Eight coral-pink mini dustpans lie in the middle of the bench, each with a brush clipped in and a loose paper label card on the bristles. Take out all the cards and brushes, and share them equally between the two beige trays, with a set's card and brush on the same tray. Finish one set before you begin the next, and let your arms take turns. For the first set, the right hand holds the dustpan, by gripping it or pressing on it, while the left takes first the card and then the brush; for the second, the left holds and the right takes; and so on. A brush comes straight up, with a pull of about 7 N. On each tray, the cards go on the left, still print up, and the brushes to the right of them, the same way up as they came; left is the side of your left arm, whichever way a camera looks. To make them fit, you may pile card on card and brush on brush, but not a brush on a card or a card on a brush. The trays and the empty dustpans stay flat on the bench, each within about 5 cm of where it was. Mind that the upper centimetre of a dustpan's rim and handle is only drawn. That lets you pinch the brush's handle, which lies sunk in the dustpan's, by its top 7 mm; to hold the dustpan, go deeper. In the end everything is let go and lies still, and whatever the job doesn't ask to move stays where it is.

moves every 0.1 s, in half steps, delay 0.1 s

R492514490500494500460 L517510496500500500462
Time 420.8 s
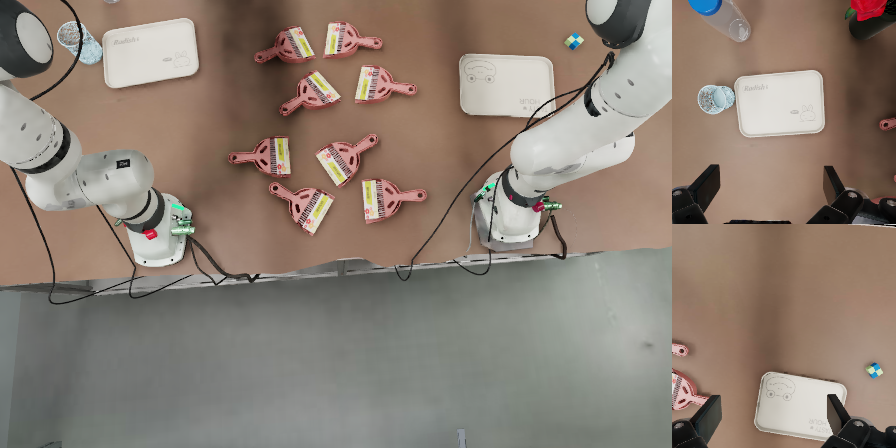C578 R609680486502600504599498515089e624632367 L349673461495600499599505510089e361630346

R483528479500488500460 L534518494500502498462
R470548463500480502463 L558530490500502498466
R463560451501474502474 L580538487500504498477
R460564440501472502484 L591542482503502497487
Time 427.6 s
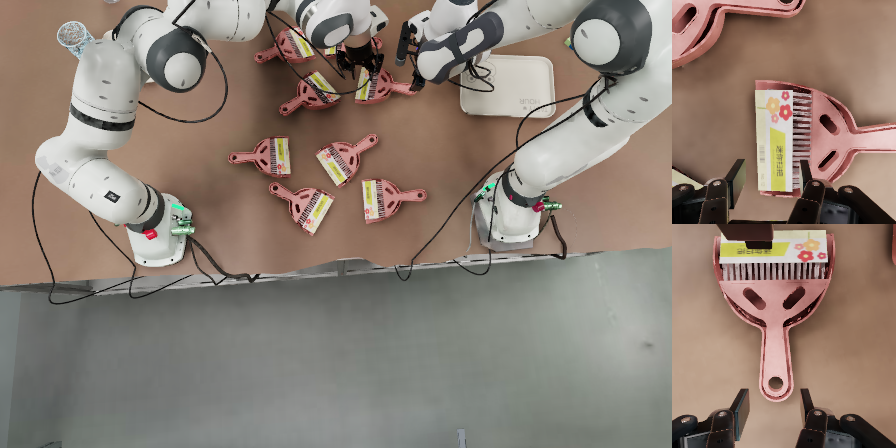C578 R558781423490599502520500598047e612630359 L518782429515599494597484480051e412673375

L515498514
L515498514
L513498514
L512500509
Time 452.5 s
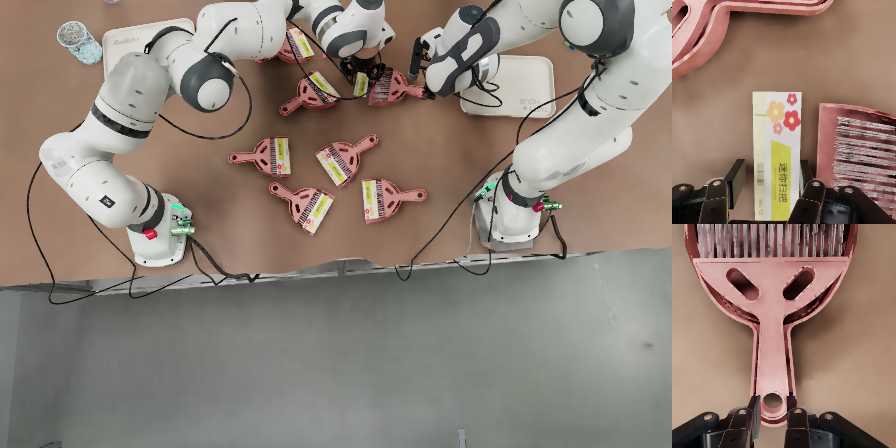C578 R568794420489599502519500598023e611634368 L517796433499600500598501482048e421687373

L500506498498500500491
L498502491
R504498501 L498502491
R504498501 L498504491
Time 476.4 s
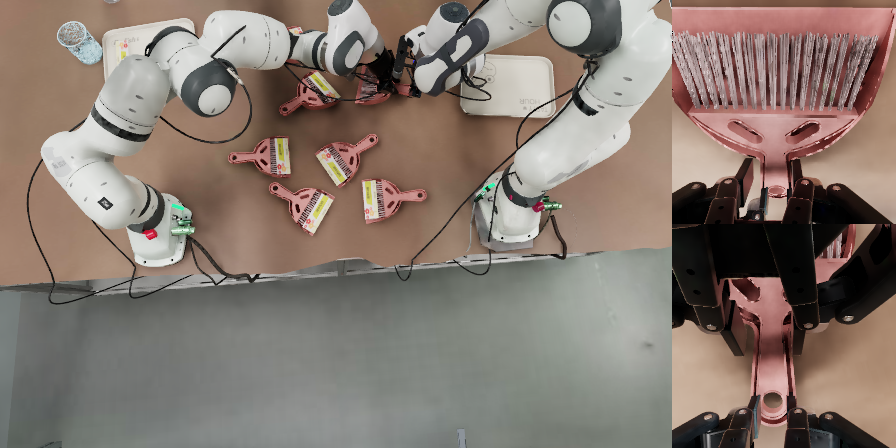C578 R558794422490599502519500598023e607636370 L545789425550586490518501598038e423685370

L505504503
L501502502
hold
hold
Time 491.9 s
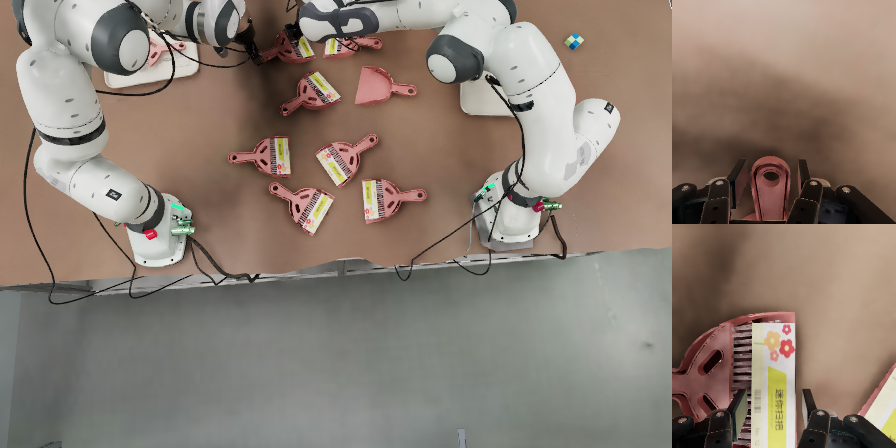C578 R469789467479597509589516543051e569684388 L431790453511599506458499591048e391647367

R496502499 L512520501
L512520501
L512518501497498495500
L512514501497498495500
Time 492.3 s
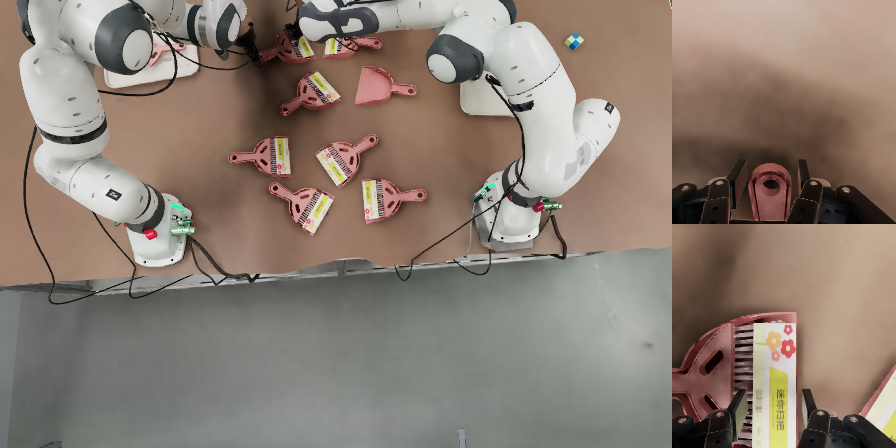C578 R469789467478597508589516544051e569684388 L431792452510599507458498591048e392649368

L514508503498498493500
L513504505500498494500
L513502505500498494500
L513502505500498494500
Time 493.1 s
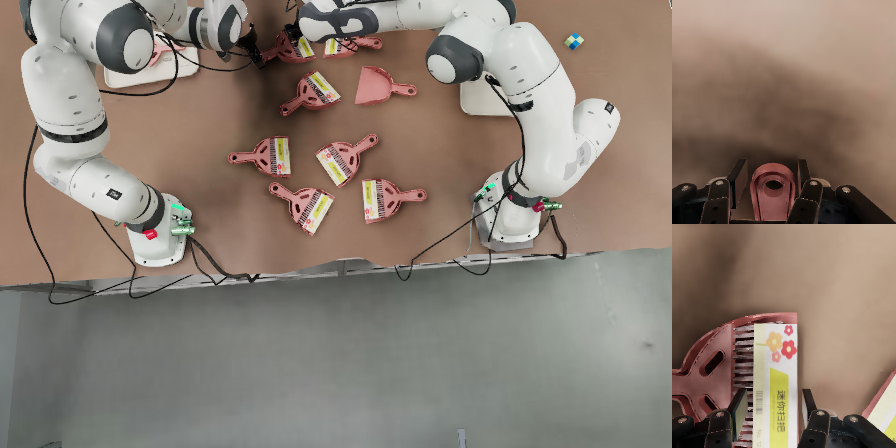C578 R469790467478597508589516543051e568684388 L432794452512599506456500590048e392649369

hold
hold
hold
hold
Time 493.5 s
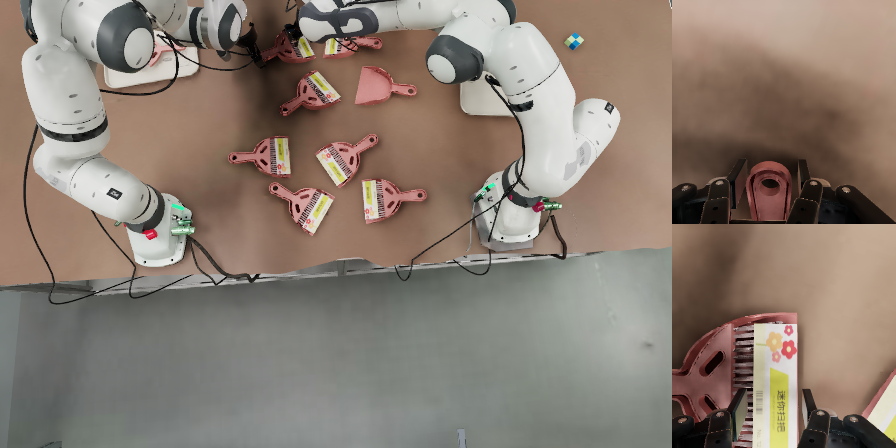C578 R469790467478597508589516543051e568684388 L432794453513599506457500590048e391650370

L499498496
L499498498
L499498498
L499498498
L499498496
R500506502 L499498498
R500510502 L499498498
R500514502 L499498498
R497516503 L499498498500500502460
R497518505 L499498498500500502460
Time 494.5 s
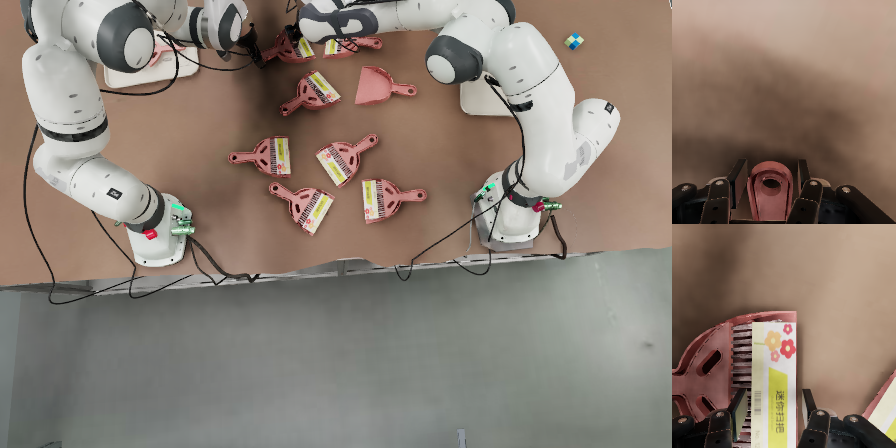C578 R469791467478597508589516543051e568685389 L432794453513599506457500590046e391650370

R495516505 L498498500500500502460
R495510505 L498498500500500502466
R497508505 L498498500502500500476
R497506503 L498498500502500500476
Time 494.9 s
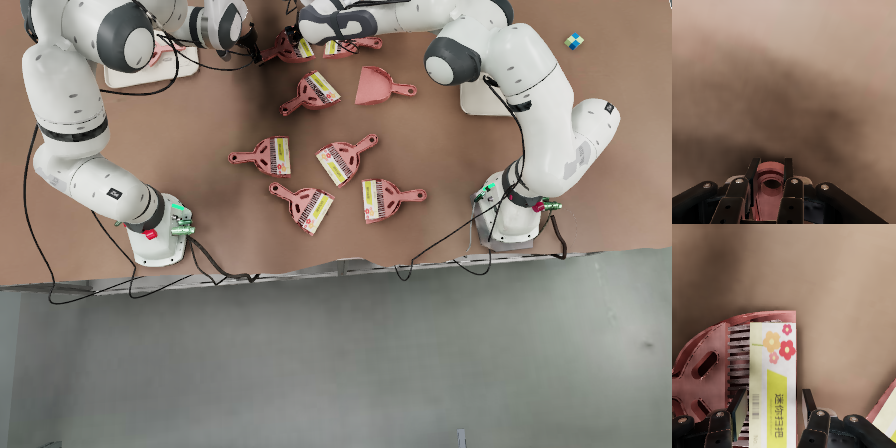C578 R468792467478597508589516543051e568686389 L432794453513599505457501590024e391650370

R499506504 L500498500502500500476
R500506502
R500508502
R500506502
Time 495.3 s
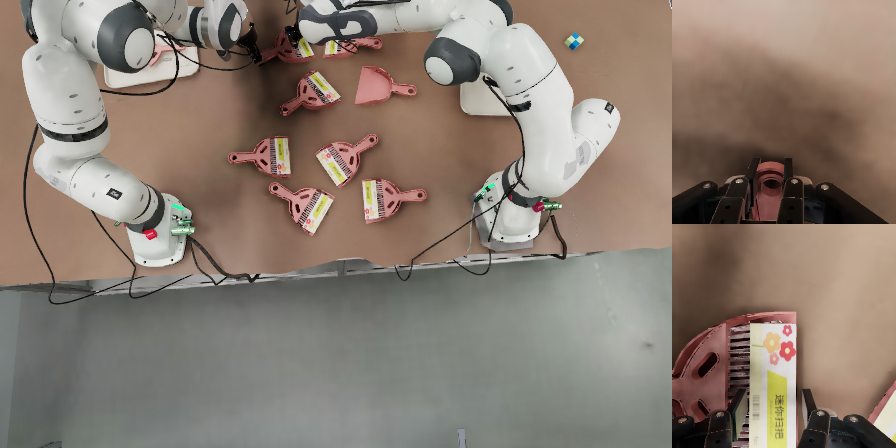C578 R468792467478597508589516543051e568687389 L432794453513599505457501590024e392650370

R500506502
R500506500
R500506500
R502504500
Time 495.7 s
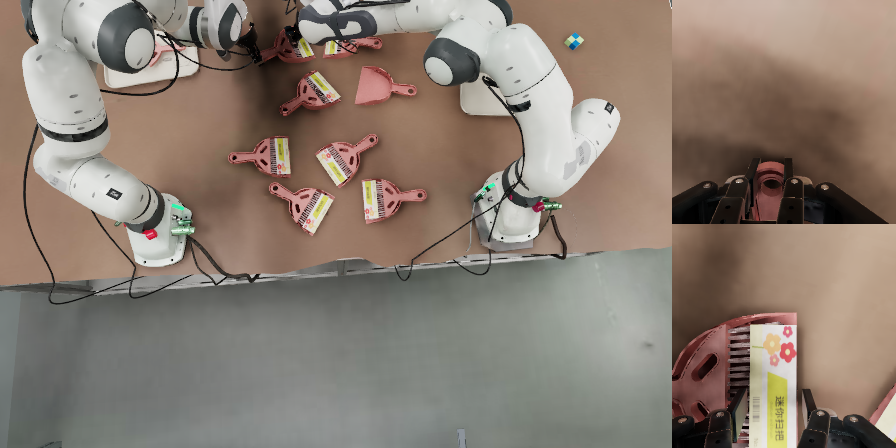C578 R468793468478597508589516543051e568687389 L432794453513599506457500590024e392650370

R502504500
R502504500
R502504500
R502504499
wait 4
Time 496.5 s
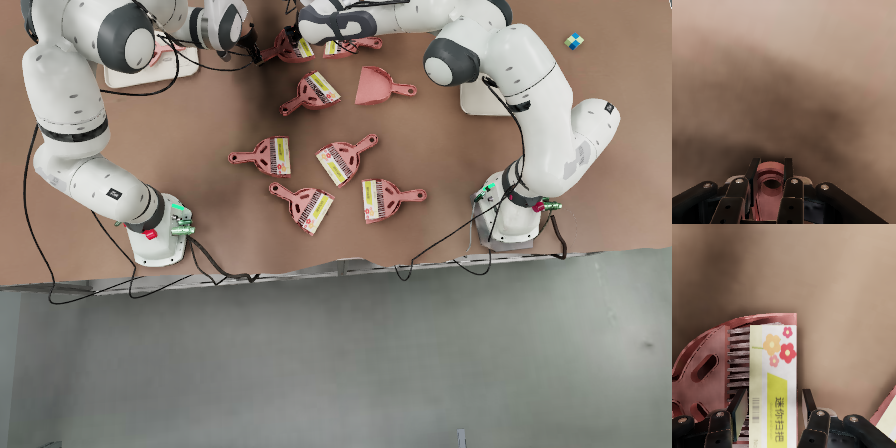C578 R468793468478597509589516543051e568687389 L432794453513599506457500590024e392650369

hold
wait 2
R502502499500500498460
R502502499500500498460
R502502499500500498460
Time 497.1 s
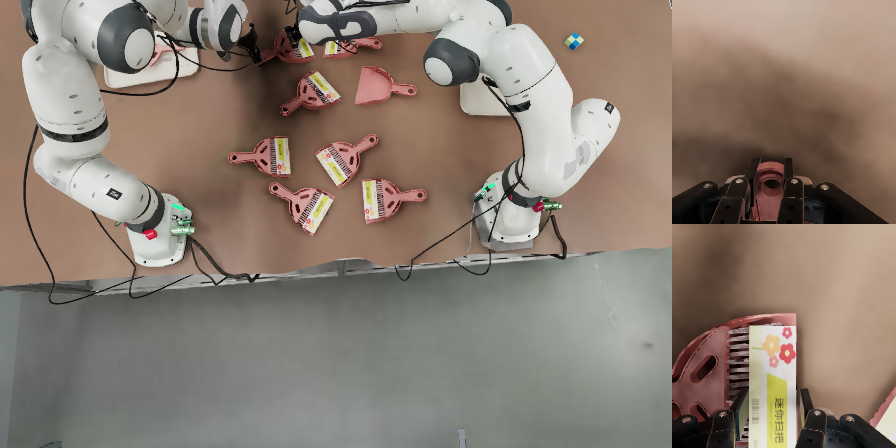C578 R468793468478597509589516543040e568687389 L432794453513599506457500590024e392650369

R502502499500500498460
R500500498500500498461
R500498498500500498461
R500478498
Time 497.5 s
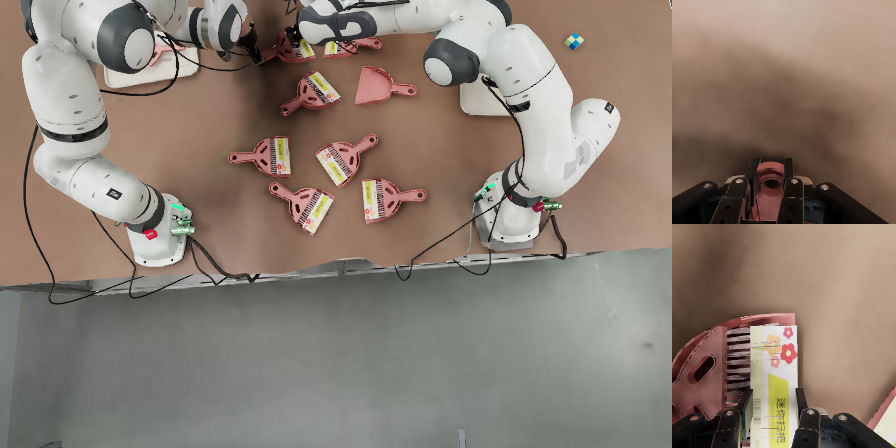C578 R468793468478597509589516543039e568688389 L432794453513599506457500590024e392650369

R500460498
R503430497
R507402498
R531398493499504498490
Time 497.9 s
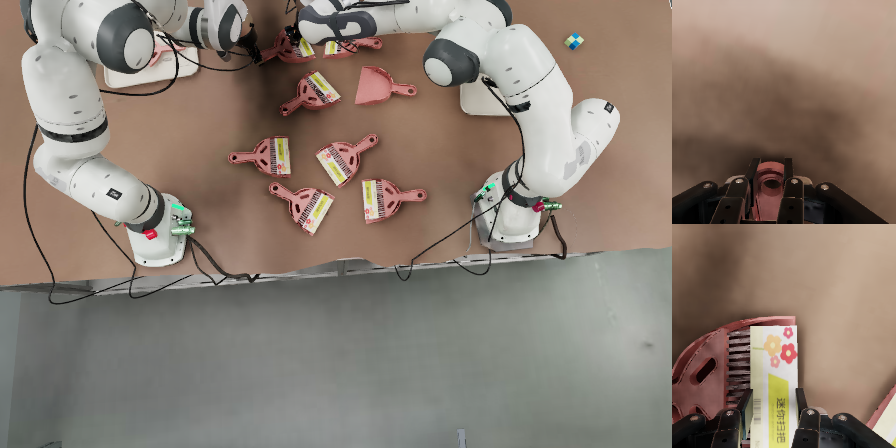C578 R468791469478597510589516544039e568686389 L432794453513599506457500590024e392650369

R557404488497506495490
R589428482496510493490 L496506499
R611448477496514493490 L494506499
R620460473495514495490 L493506504498506501490
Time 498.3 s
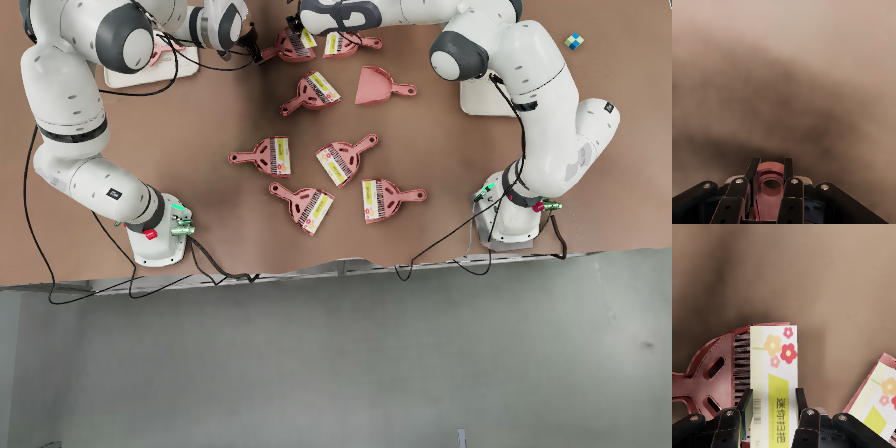C578 R472783470479597511589514542039e570679387 L433793453513599507457500590024e391649369

R623464472497516497490 L491506510498516501490
R622464467497516497490 L489506518498526501490
R620462465497516497490 L490506524498534500490
R617460462498514500490 L493506529496540499490
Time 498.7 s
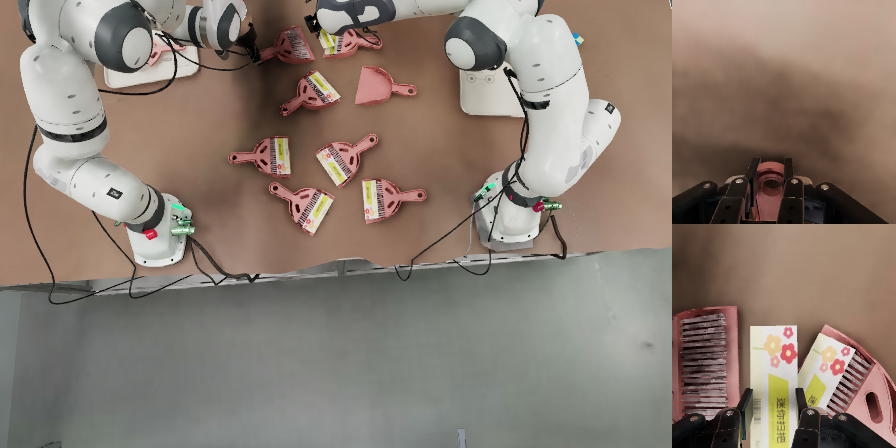C578 R490783469484598511593511536039e576667386 L431793454513599507465498594024e390649370

R614460459498514500490 L496508532496542499490
R614462459498514500490 L500510533496540501490
R612462456500514500490 L504512534496538501490
R610462456500514500490 L506514526496528499490
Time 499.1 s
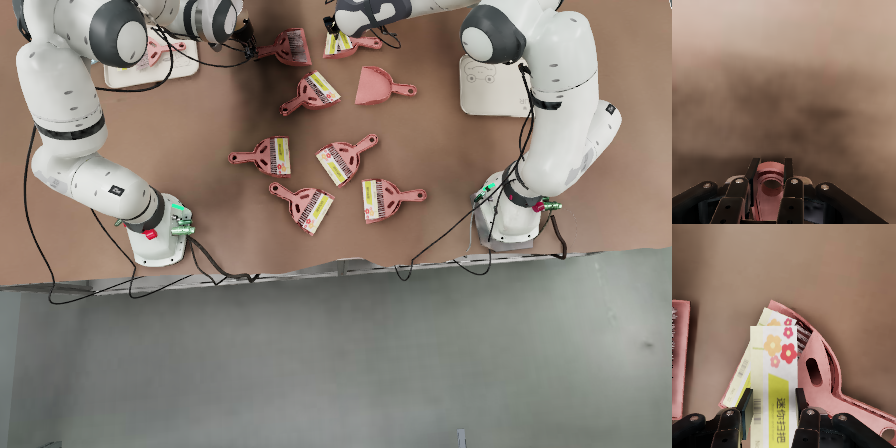C578 R503783467487598511595509531039e581659383 L430792457513599505480498598024e388650371

R608464455500514502490 L508514518494518499490
R607464453500512502490 L507516512494510499490
R607464453500512502490 L506514510494508499490
R606464451500512502490 L506512510496506499490
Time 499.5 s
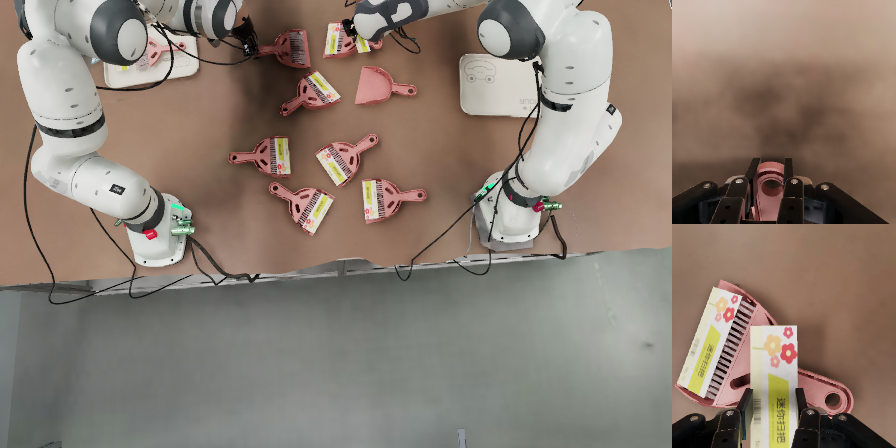C578 R518783464489599512596507526039e586652380 L430792458514599504487498599024e387651373

R604464450501512502490 L506512510496506499490
R602464448501512502490 L504510509
R600464447501510502490 L504508507
R601464445502510500490 L503506505
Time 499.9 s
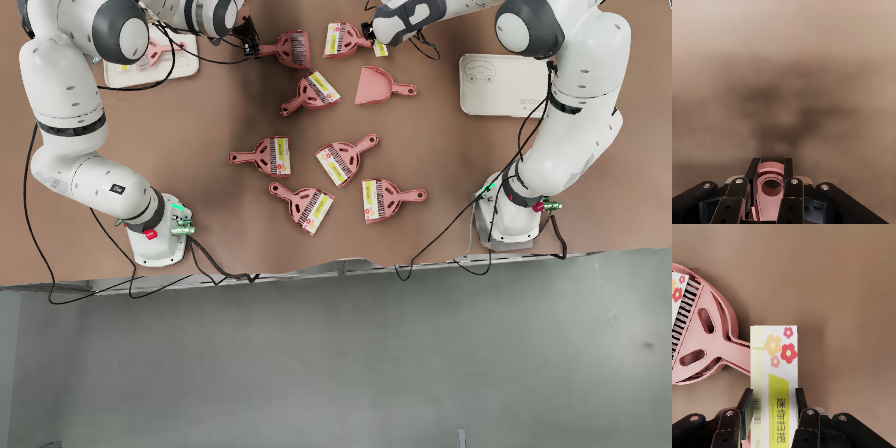C578 R532783460491599513598506521039e592646377 L430793459514599502490499599024e387652374

R600464447502510500490
R600466447502510500490
R598466447504510501490
R598468447504508501490
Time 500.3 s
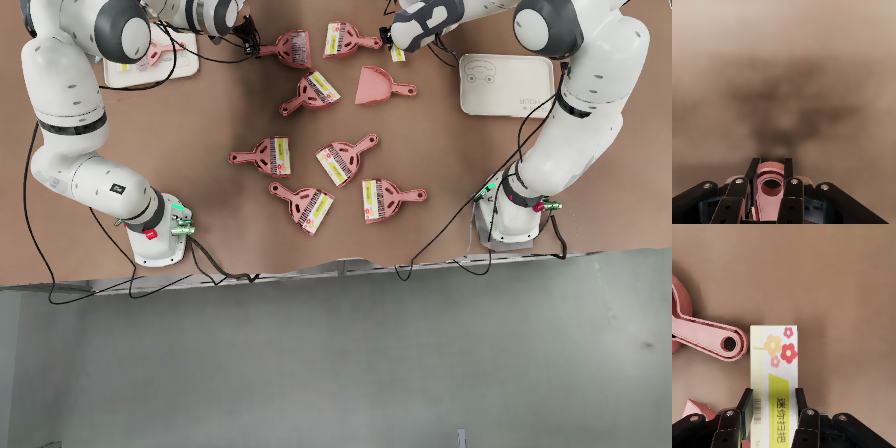C578 R548782455494599513599505515039e599640373 L430794460514599501491500600024e388653375

R598468447504508501490
R599468445504508501490
R598468447504508501490
R596468446504508501490
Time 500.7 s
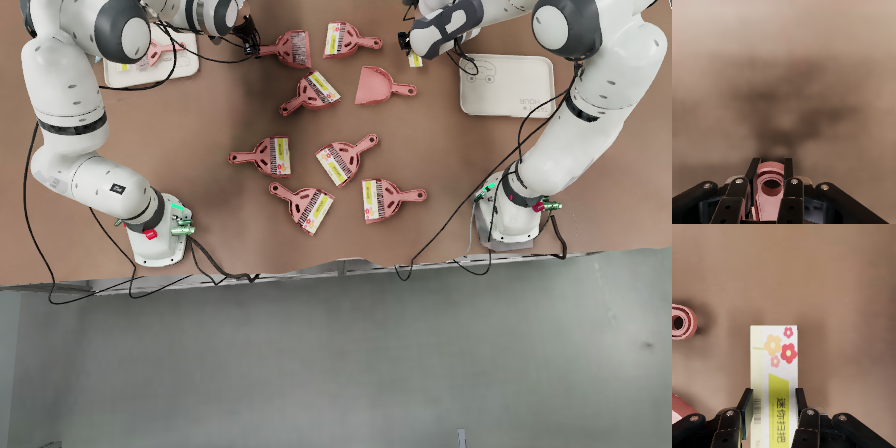C578 R562782450495599513599503510039e605636369 L430794460514599501491500600024e388653375

R594468446506508501490
R594470446506508501490
R592470445506506501490
R591470445504506501490
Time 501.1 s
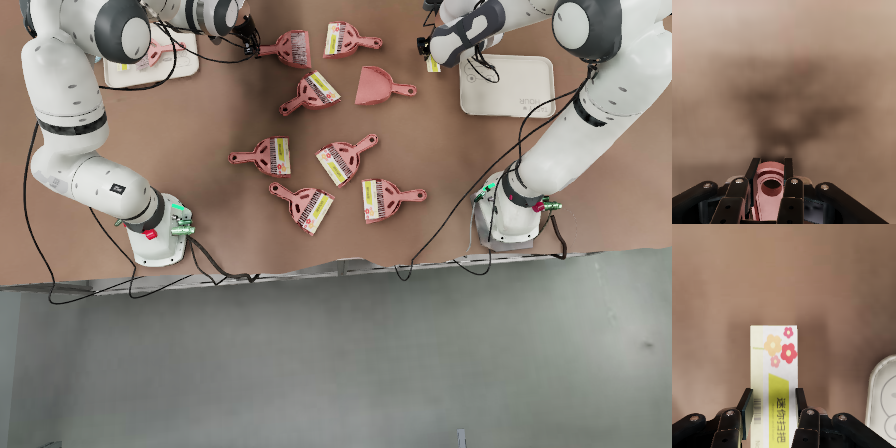C578 R577782445498599514600502506039e611632365 L430794460514599501491500600024e388653375

R590470447504508501490
R588472446506508501490
R588472446506508501490
R586474446505508503490
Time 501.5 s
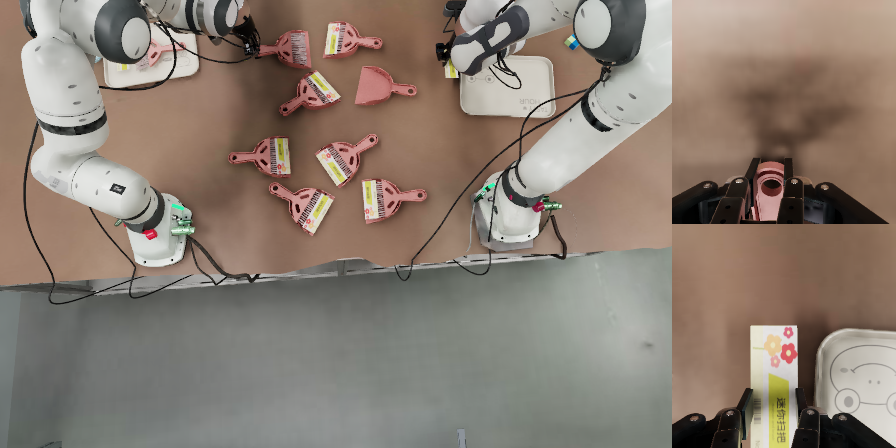C578 R589781440500599514600500502039e617630361 L430794460514599501490500600024e388653375

R586474446505508503490
R584478447507508504490
R581484449508506502490
R561510456507506504490
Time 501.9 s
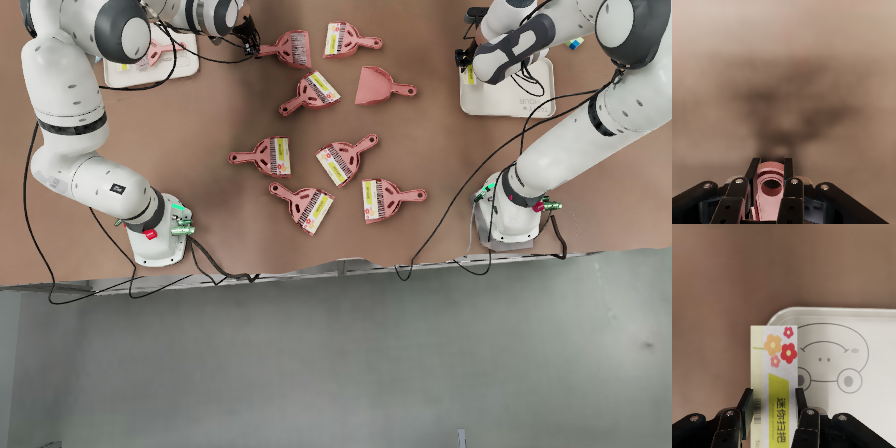C578 R603781434502599515600499498039e624628357 L430794460514599501490500600024e388653375

R540534465505504503490
R517544475
R503550486
R498542493
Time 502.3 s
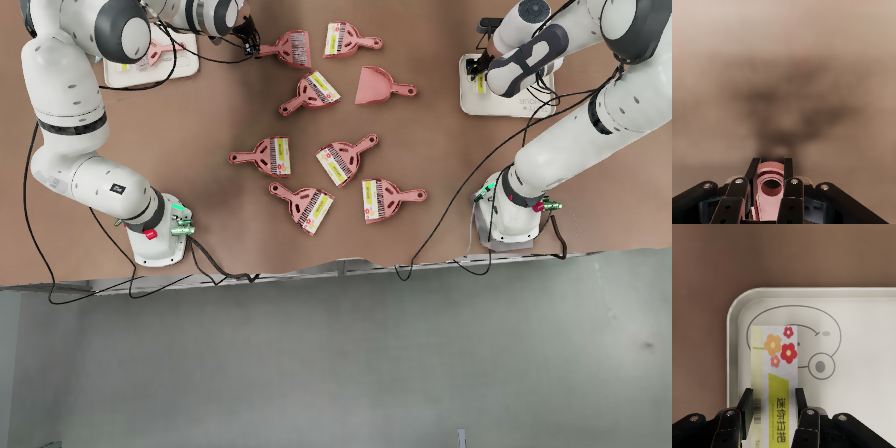C578 R610786430501599516600499496039e625629358 L430794460514599501490500600024e388653375

R497530497
R495514503
R492502506
R490494506503498503514
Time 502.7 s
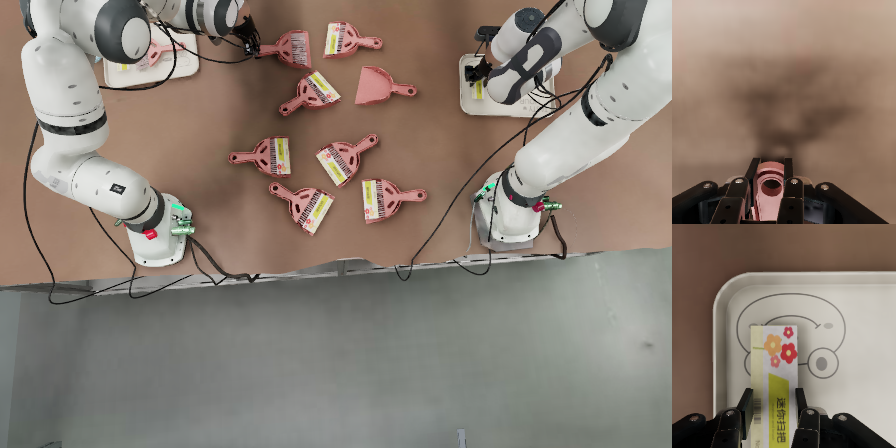C578 R611791428502599516600499495039e622631365 L431794460514599501490500600024e388653375

R488492505503498503511
R489480503503498503511
R489468503
R491440502
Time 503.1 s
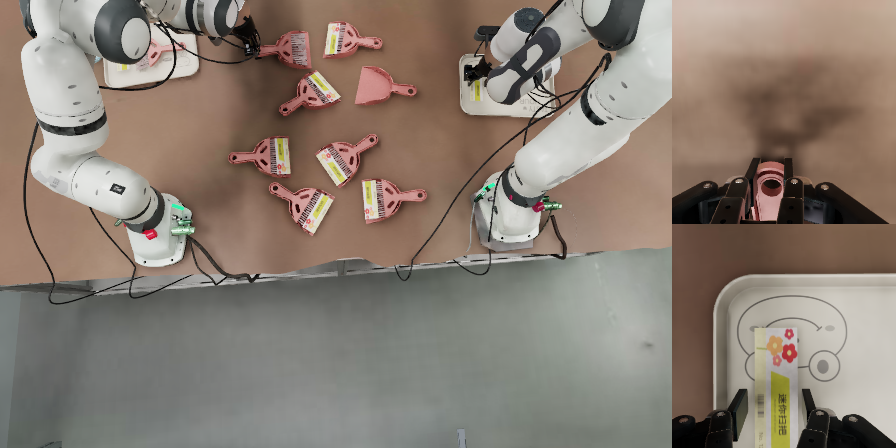C578 R611791429501599516600499496050e623631364 L431794459514599501490500600024e388653375

R494418499
R500406494
R499420487
R501428482
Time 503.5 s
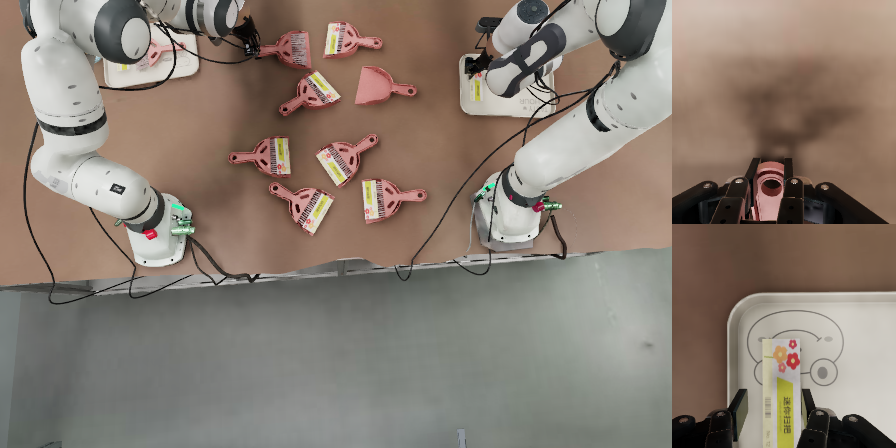C578 R610784432501598518600500495050e625629358 L431794459514599501490500600024e388653375

R500440475
R500446475
R500452477
R500456477
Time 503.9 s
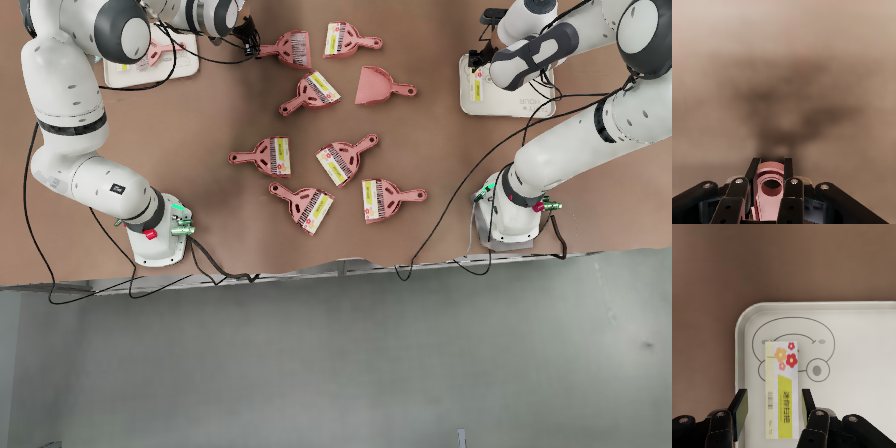C578 R610777432501598518600500495050e630627349 L431794459514599501490500600024e388653375

R500460477
R500466477
R497466479
R497468479
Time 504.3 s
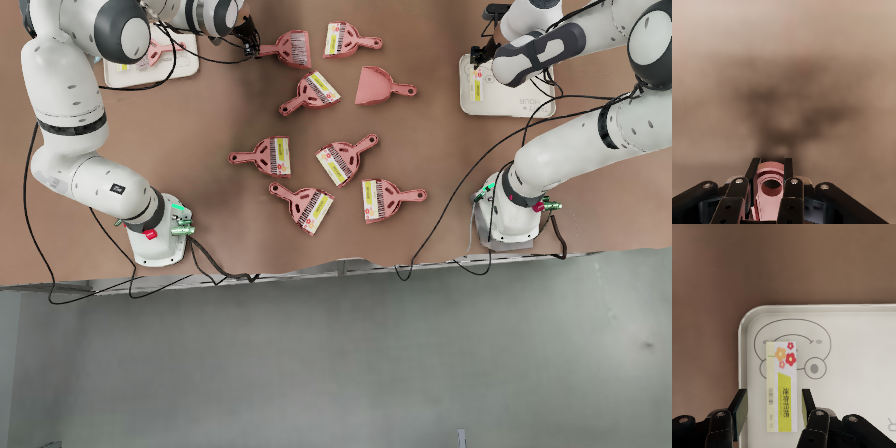C578 R610773432501598518600500495050e632626344 L430794459514599502490500600024e388653375

R497470479
R499476479
R499482479
R499486479
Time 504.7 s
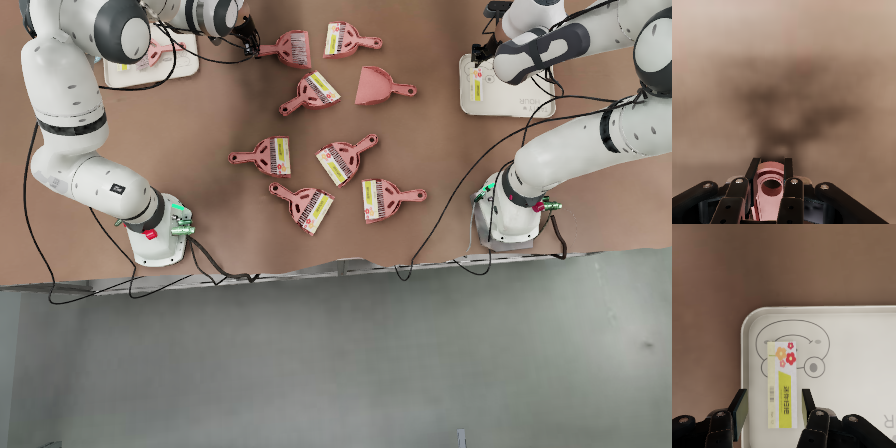C578 R610771432501598519600500495050e634626341 L430794459514599502490500600024e388653375

R499488479
R499488479
R500488484
R501490488
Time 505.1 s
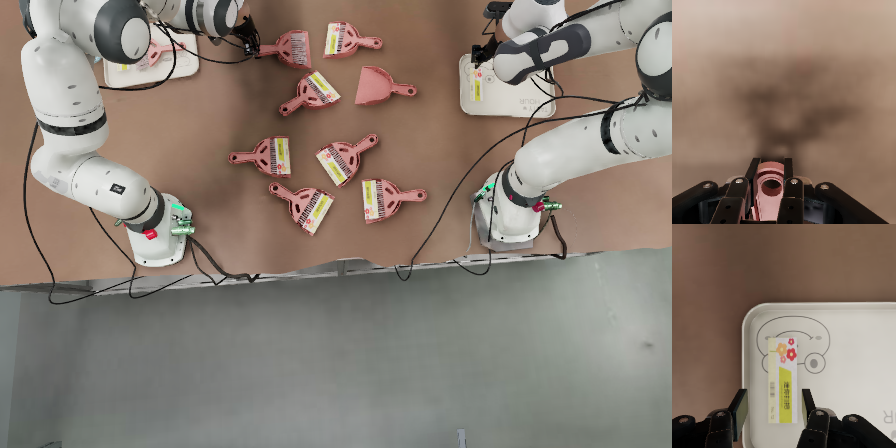C578 R610771430501598517600500496050e634626339 L430794459514599502490500600024e388653375

R502492492
R503498497
hold
R501504502
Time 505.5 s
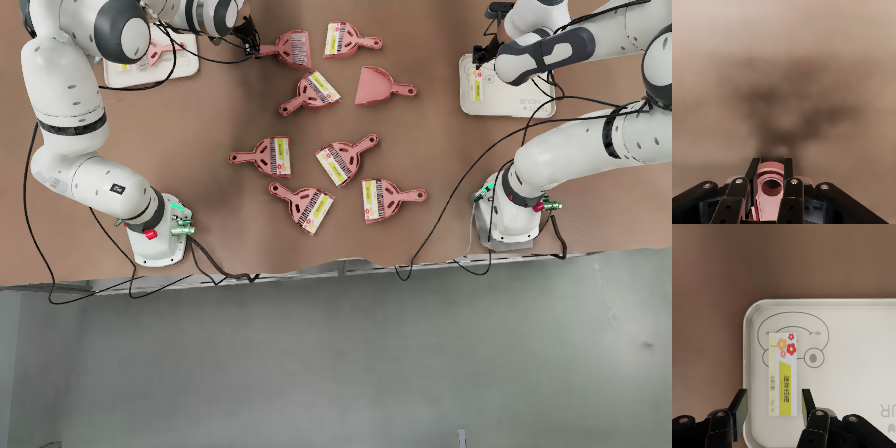C578 R610769429500598518600501496050e635626336 L430794459514599502490500600024e388653375

R499504504
R499504504
R499504504
R499504504
R499504504
R499504504
R499502504
R499502506
R499500506
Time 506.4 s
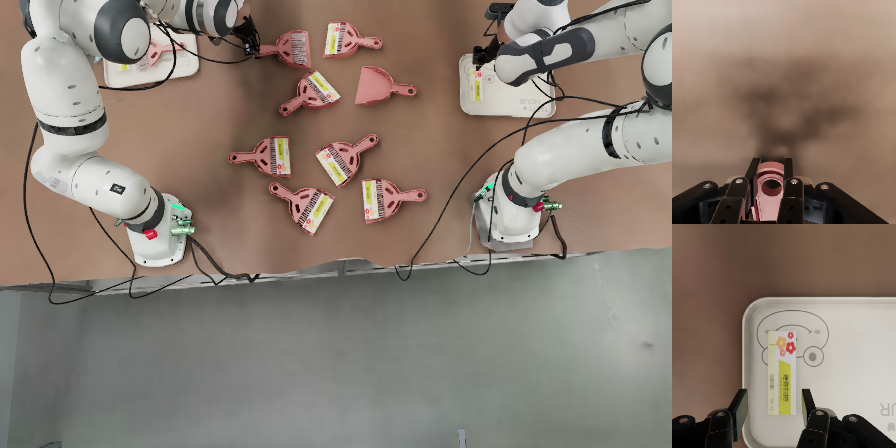C578 R610769428500599517600500496050e635626336 L430794459514599502490500600024e388653375

R499500506
R499500506
hold
hold
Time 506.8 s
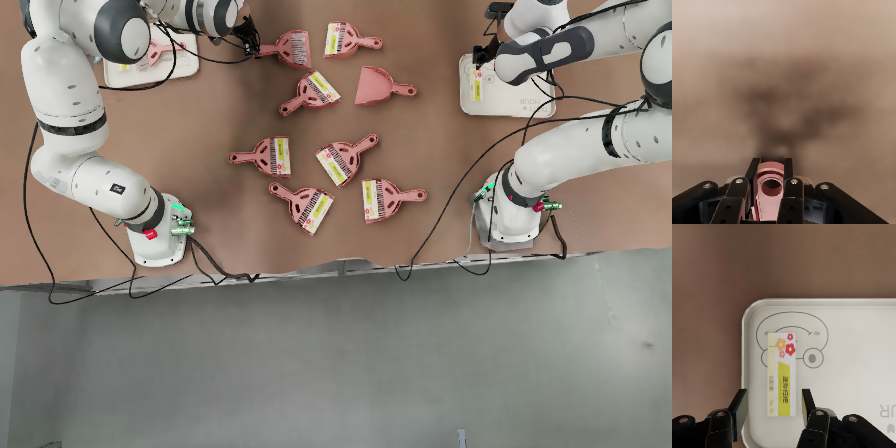C578 R610769429500599517600500496050e635626337 L430794459514599502490500600024e388653375

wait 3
R497498505502502500500e498500501
R491494520502506500500e493500513
R481488543503514503500e483500527
R468484570503522503500e469500548
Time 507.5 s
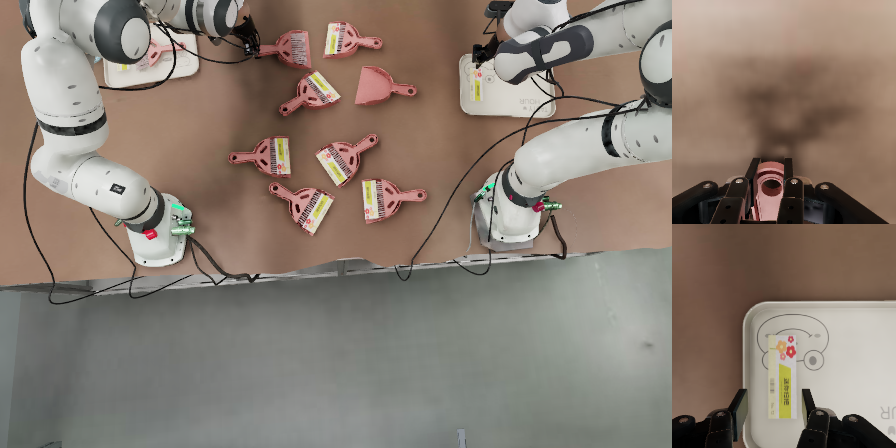C578 R610769430500598518600501495050e634626338 L430794459514599502490500600024e388653375

R449482596505528505500e455502571
R425484617504534507500e441506592
R398488633502538509500e429514610
R367496641500544515500e419524624
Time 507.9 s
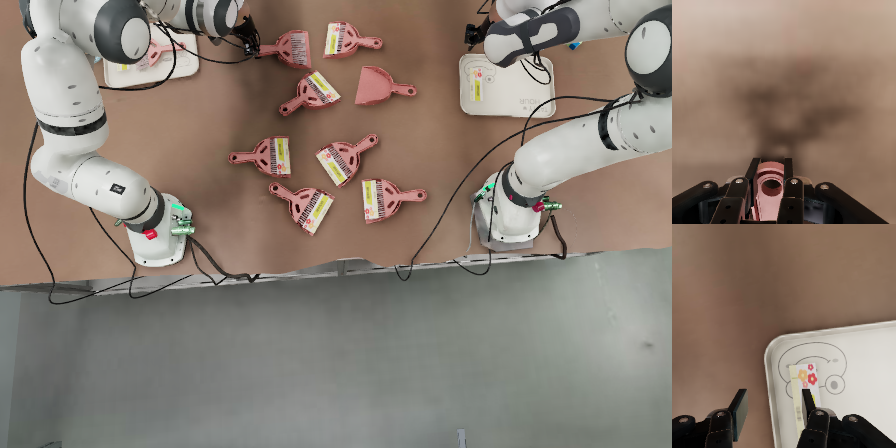C578 R602764444499598522598505482050e629626345 L430794459514599502490500600024e388653375

R335506644497546518500e410534634
R308516637494550523500e403548638
R280526625488552530500e399562637
R248536607483552535500e394576634
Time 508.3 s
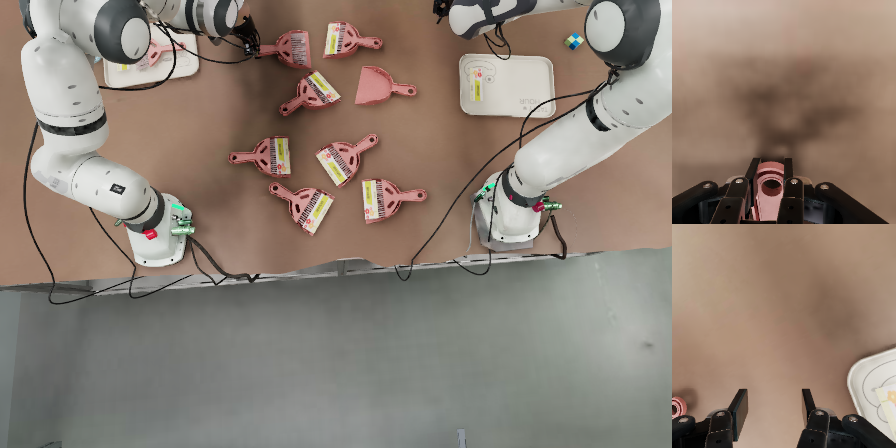C578 R576763463492597524590518460050e617630361 L430794459514599502490500600024e388653375

R225544584477552540500e391590627
R303538559480538528500e420570593
R297540543478540531500e422580585
R283538527470544536500e424588580
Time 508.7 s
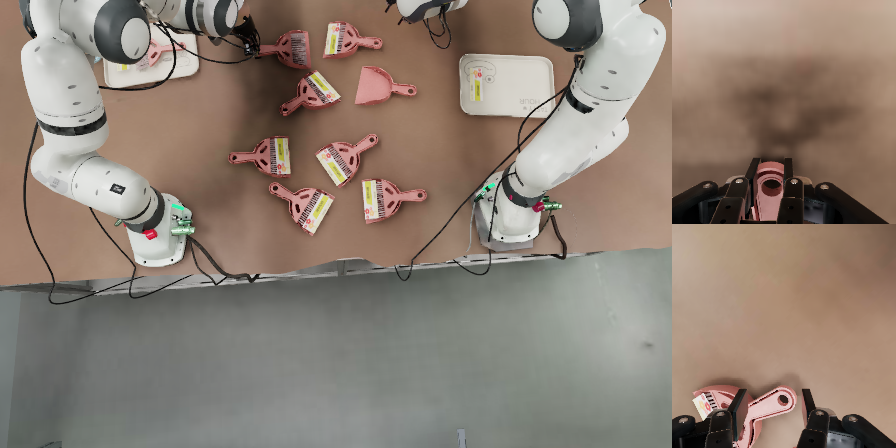C578 R535768473476595519572530438050e602642378 L430794459514599502490500600024e388653375

R248536510462550544500e418602578
R227536492455550548500e413616575
R233538479451550547500e414624569
R255536474447548544500e421626560
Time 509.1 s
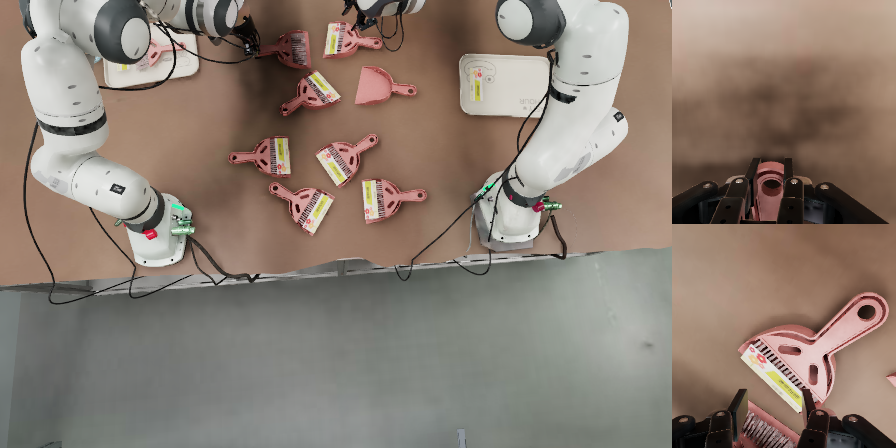C578 R501772470460591511550532419050e592653386 L430794459514599502490500600024e388653375

R283528476446546542500e431624551
R313520479447542538500e442616541
R343512485450538533500e453604531
R374504491456532526500e461590523
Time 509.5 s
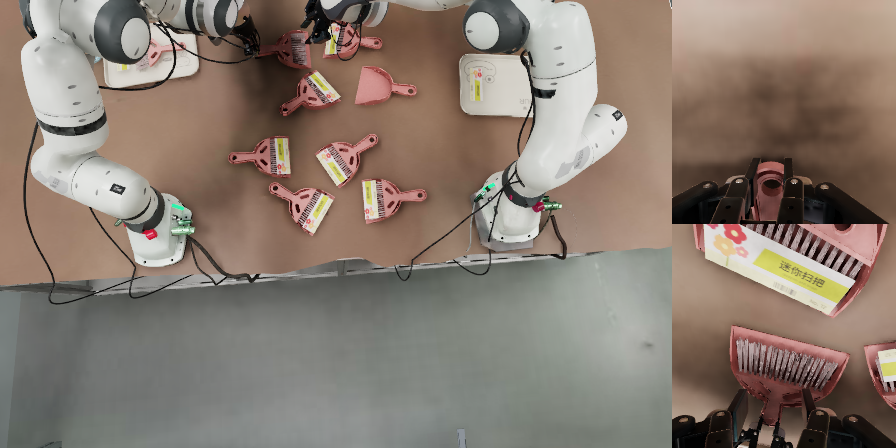C578 R469777463442581499524517404050e582668392 L430794459514599502490500600024e388653375

R404500496465524522500e471572515
R436496500476516514500e481550510
R464494505483510508500e488530505
R483492508491504504500
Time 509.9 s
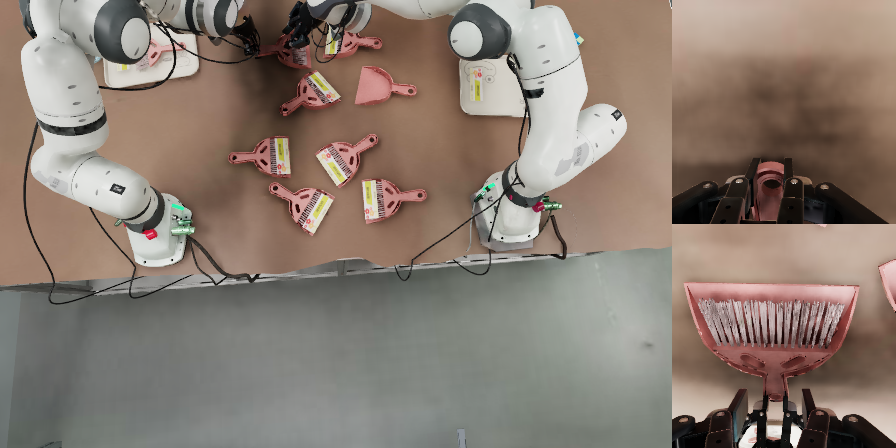C578 R455779460433574495511503401050e578678395 L430794459514599502490500600024e388653375

R492490506494502500500
R497490505
R500490502
R500492502
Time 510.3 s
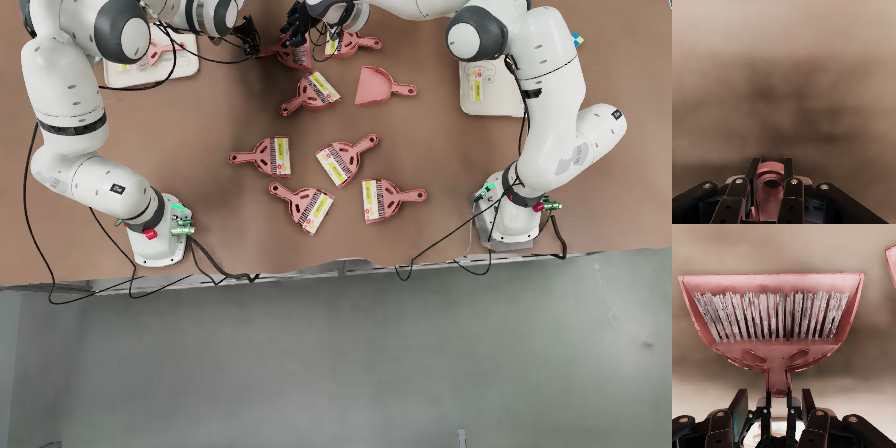C578 R453778461432573494510501400050e577680395 L430794459514599502490500600024e388653375

R501494502
R503498503
R505502503
R504502501
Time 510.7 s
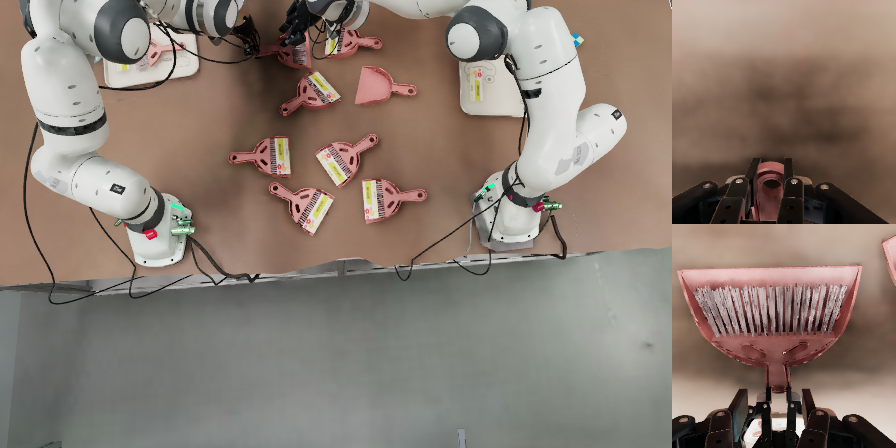C578 R453777461432573493510499400050e577680395 L430794459514599502490500600024e388653375

hold
hold
hold
hold
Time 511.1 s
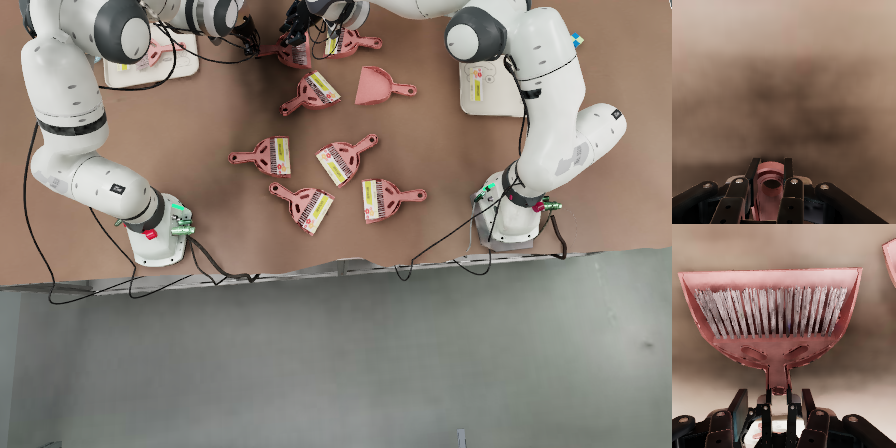C578 R453778461432573493510499400050e577680395 L430794459514599502490500600024e388653375

hold
hold
R488508499500498500488
R472518497500498500488
R460528496500498500491
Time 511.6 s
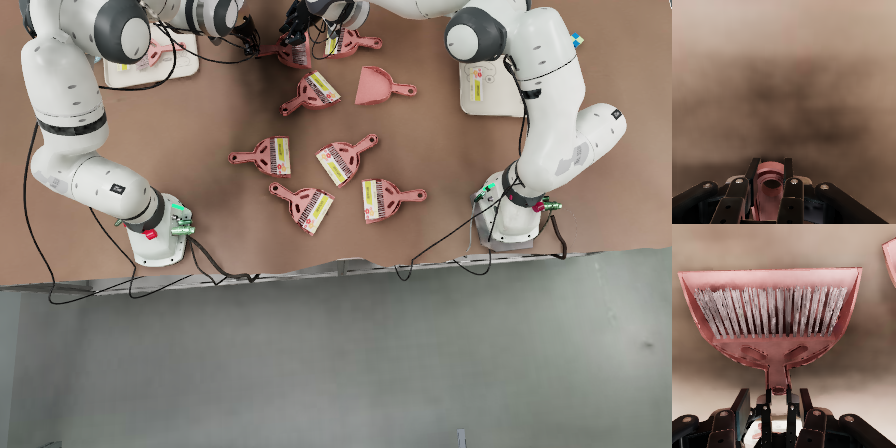C578 R453778461432573493510499401042e576681395 L430794459514599502490500600024e388653375

R455536499
R456540501
R464534505
R473530508
